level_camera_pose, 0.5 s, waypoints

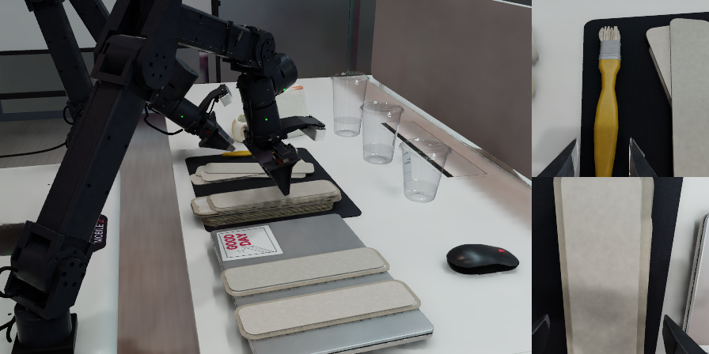R 20 412 929, 22 97 5, 31 -2 -95, 81. L -82 440 1188, 78 61 12, 15 0 -99, 37. Camera 475, 0 40 92, 100 0 0
R505603482522597505531498405081 L479610547578561512515500401037

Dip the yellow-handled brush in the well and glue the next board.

R504608482523597507531500405080 L486616548580559511514500401036
